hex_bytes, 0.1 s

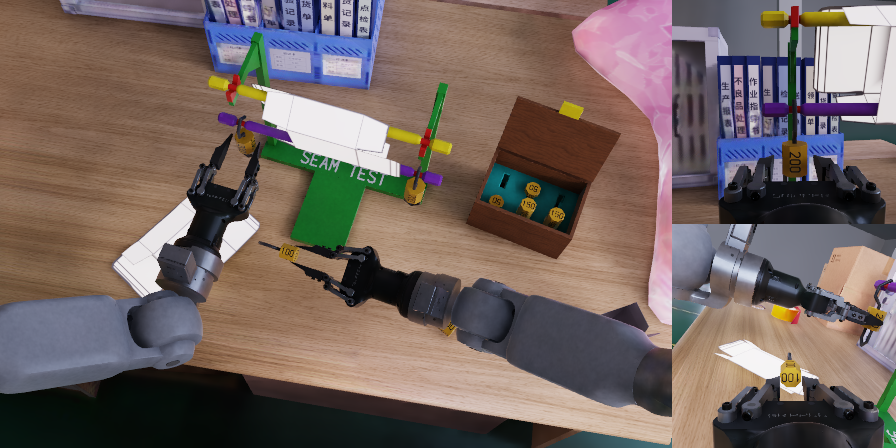R -55 1072 396, -90 20 39, 32 -30 90, 23. L -139 996 547, 31 0 95, 95 0 -31, 44. Camera 1163, 0 92 39, 100 0 0

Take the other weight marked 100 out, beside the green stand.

7297FC81770E7D9941E0C800800800800800800910
